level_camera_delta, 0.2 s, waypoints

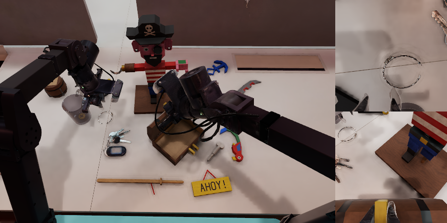R -2 532 359, -51 71 48, 69 0 73, 10. L -238 626 443, 10 99 2, -14 4 -99, 21. Camera 690, -1 84 54, 100 1 0

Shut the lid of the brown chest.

R523508477498499498495 L500500500500500500499
